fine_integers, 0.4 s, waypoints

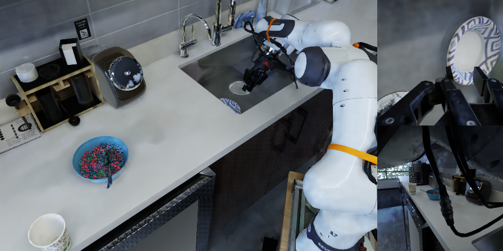R 334 -632 120, 34 34 -88, 60 64 48, 33. Camera 257 466 1022, 21 -65 -73, -95 -31 0
33391,-63233,12002,10633,26662,6771,3252

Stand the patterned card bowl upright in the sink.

35240,-62546,6396,10505,26451,7459,3194
